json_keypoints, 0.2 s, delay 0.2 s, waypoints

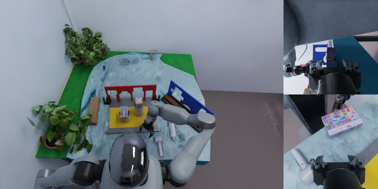R 334 -61 91, -35 23 -91, 56 83 -1, 82. L 129 71 11, 47 -88 -1, -1 1 -100, 68. Camera -132 -40 1397, 55 1 -84, 2 -100 1
{"right": {"points": [376.5, -88.4, 200.2, 305.4, -103.3, 91.9, 362.5, -18.5, 91.0]}, "left": {"points": [71.8, 176.5, 11.9, 128.3, 71.2, -33.4, 129.1, 70.6, 54.7]}}

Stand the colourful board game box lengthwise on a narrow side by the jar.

{"right": {"points": [407.2, -73.4, 230.9, 352.8, -113.5, 119.4, 391.3, -19.4, 113.4]}, "left": {"points": [85.6, 150.2, 14.5, 142.7, 44.6, -9.8, 143.0, 44.7, 38.5]}}
